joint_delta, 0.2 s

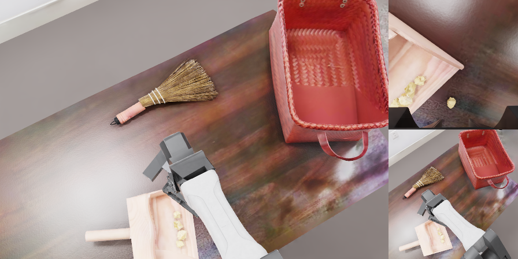R joints -20 96 69 -61 1 -27, 239 -110 70, 3 -2 -100, 12 -99 2, 40. Camera 162 14 1005, 23 -24 -94, -72 -69 0

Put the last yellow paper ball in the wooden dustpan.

R501498479500498487499
